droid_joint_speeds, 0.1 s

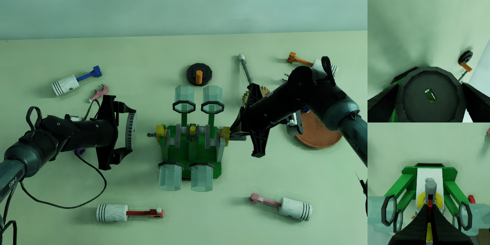R joints 17 107 -77 31 62 94, 341 -105 148, 2 48 -88, -100 5 0, 4. L joints -8 98 -50 -60 29 -35, 361 148 119, 41 -50 -76, 84 -11 52, 88. Camera 18 12 855, 44 0 -90, -2 -100 -1

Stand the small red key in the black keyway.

[0.00, 0.00, 0.00, 0.00, 0.00, 0.00, 1.00, -0.09, -0.01, 0.02, -0.06, -0.03, -0.08, 0.52]
